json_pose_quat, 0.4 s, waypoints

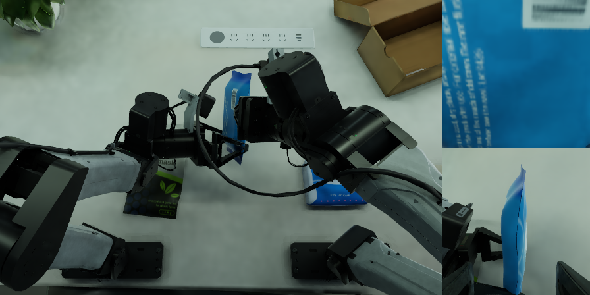R 245 -49 195, 53 35 -77, 16 -94 -31, 62. L 230 -11 85, 16 -93 -32, -53 -35 77, 93. Camera 2 2 717, 32 1 -95, 0 -100 -1
{"right": {"position": [0.245, -0.049, 0.195], "rotation": [0.177, -0.942, -0.033, -0.285], "gripper": 0.062}, "left": {"position": [0.230, -0.011, 0.085], "rotation": [0.538, 0.793, -0.181, 0.221], "gripper": 0.093}}

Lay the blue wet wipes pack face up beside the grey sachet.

{"right": {"position": [0.274, -0.030, 0.155], "rotation": [0.177, -0.944, -0.035, -0.276], "gripper": 0.061}, "left": {"gripper": 0.053}}
